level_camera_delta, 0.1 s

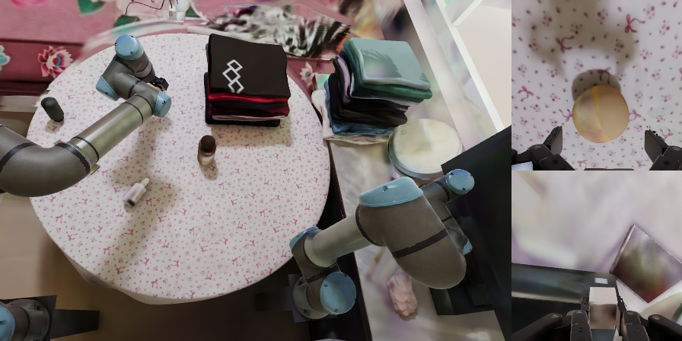R 889 1003 381, 33 94 7, -21 0 98, 28. L -194 1050 824, 10 94 32, -96 0 29, 87. Camera 1128, 19 89 42, 98 -21 0

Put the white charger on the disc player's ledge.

R549494413500524500472 L500500500500500500501
